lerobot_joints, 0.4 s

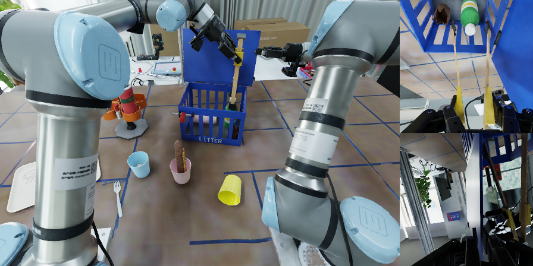R joints 61 -51 62 -8 -21 8, 675 -305 331, 15 99 2, -97 14 20, 13. L joints -112 -125 -58 -77 46 256, 592 -210 340, -15 -69 -70, 98 -22 0, 50. Camera -144 -25 651, 73 -3 -68, -6 -100 -2
{"right_j1.pos": 61.0, "right_j2.pos": -51.0, "right_j3.pos": 61.7, "right_j4.pos": -8.1, "right_j5.pos": -21.2, "right_j6.pos": 7.5, "right_grip.pos": 16, "left_j1.pos": -112.3, "left_j2.pos": -125.1, "left_j3.pos": -57.7, "left_j4.pos": -76.9, "left_j5.pos": 46.1, "left_j6.pos": 255.9, "left_grip.pos": 60}

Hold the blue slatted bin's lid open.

{"right_j1.pos": 61.0, "right_j2.pos": -51.0, "right_j3.pos": 61.7, "right_j4.pos": -8.1, "right_j5.pos": -21.2, "right_j6.pos": 7.5, "right_grip.pos": 15, "left_j1.pos": -112.3, "left_j2.pos": -125.4, "left_j3.pos": -60.7, "left_j4.pos": -73.7, "left_j5.pos": 46.0, "left_j6.pos": 256.0, "left_grip.pos": 59}
